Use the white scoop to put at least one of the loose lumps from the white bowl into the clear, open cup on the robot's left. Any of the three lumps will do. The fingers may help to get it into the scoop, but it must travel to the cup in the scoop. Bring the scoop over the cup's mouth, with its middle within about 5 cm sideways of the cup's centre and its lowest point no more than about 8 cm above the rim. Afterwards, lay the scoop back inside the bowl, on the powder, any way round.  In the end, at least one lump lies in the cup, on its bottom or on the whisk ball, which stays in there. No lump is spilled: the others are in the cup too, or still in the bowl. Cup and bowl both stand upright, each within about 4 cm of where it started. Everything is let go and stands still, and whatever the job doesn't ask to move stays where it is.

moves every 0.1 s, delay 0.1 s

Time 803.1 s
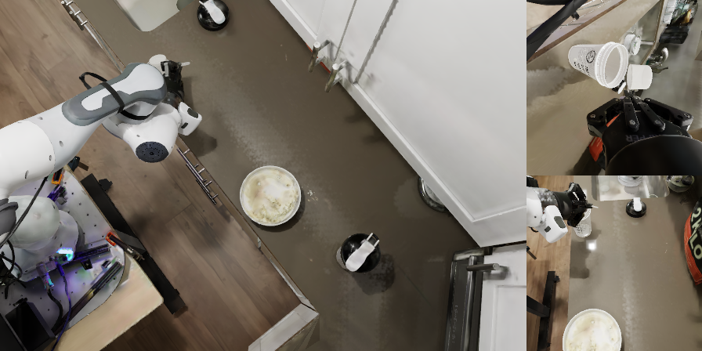C579 R448846393505558581484420558003e371738288

R491498500505498500498
R491498500503498500498
R491499500503498500498
R492499499503498500498
R493499498
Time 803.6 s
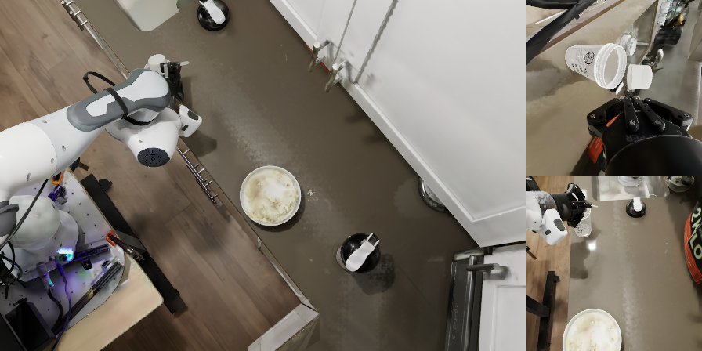C579 R447846393504555584484418554003e372738287

R495498498
R497497499
R499497499
R500499500
hold
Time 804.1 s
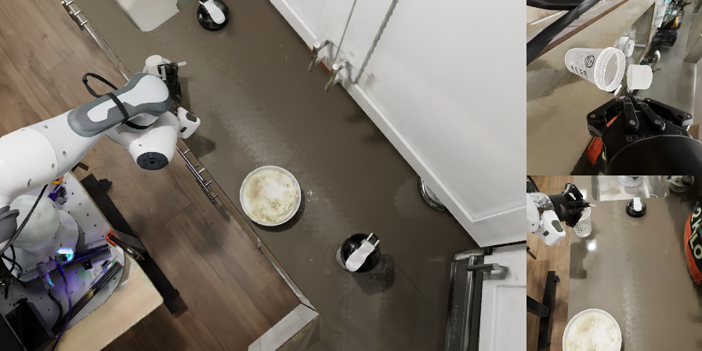C579 R446846393503553585484416552003e372738285

hold
hold
hold
hold
hold
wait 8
